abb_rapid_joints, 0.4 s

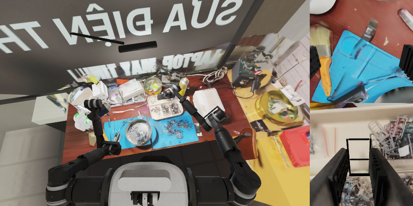R joints -32 90 38 -53 32 77 31, 685 -108 76, 36 5 -93, 15 -99 0, 21. L joints -114 -104 92 -108 14 131 -38, 485 415 113, 2 -4 -100, 64 -76 4, 80. Camera 72 -38 1249, 43 2 -90, 0 -100 -2
T_ROB_R: MoveAbsJ [-32.1,89.5,37.7,-52.8,31.5,76.7,30.9], vmax, fine, tool0;
T_ROB_R: g_MoveTo 20.9;
T_ROB_L: MoveAbsJ [-113.7,-103.9,91.7,-108.1,13.5,130.7,-38.4], vmax, fine, tool0;
T_ROB_L: g_MoveTo 80.0;

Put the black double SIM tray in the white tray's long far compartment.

T_ROB_R: MoveAbsJ [-36.7,92.6,42.2,-46.9,24.7,70.1,27.9], vmax, fine, tool0;
T_ROB_R: g_MoveTo 17.1;
T_ROB_L: MoveAbsJ [-113.9,-103.6,91.5,-108.0,13.4,130.8,-38.3], vmax, fine, tool0;
